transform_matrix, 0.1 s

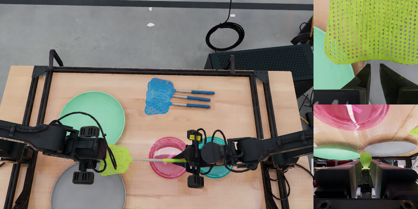R -26 -96 124, 1 80 -60, -100 1 0, 12. L -24 169 117, 0 -28 -96, -100 2 0, 11. Camera -189 -28 1021, 37 0 -93, 2 -100 1
right matrix: -0.011 -1.000 0.007 -0.026 -0.599 0.012 0.800 -0.096 -0.800 0.004 -0.599 0.124; gripper: 0.012
left matrix: -0.014 -1.000 -0.005 -0.024 -0.959 0.015 -0.283 0.169 0.283 0.001 -0.959 0.117; gripper: 0.011

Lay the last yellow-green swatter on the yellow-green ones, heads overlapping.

right matrix: -0.011 -1.000 0.005 -0.026 -0.590 0.011 0.807 -0.082 -0.807 0.006 -0.590 0.125; gripper: 0.000
left matrix: -0.016 -1.000 -0.004 -0.024 -0.960 0.016 -0.279 0.155 0.279 0.000 -0.960 0.113; gripper: 0.010
